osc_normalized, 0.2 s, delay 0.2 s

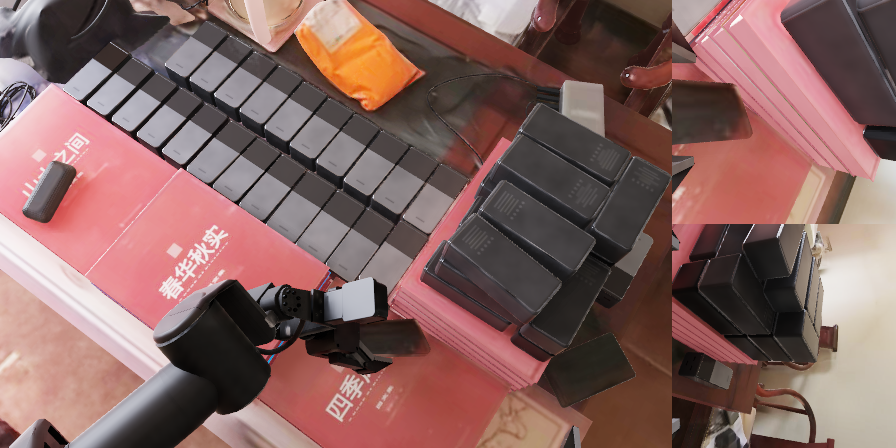R 355 -231 240, 95 12 -28, 12 -99 0, 107. L 425 46 78, 19 -68 -71, -96 -27 0, 69. Camera 207 55 994, 37 10 -92, 25 -97 0

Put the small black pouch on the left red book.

[0.000, 0.000, 0.000, 0.000, 0.000, 0.000, -1.00, 0.003, -0.008, 0.009, -0.005, -0.003, 0.000, 1.00]
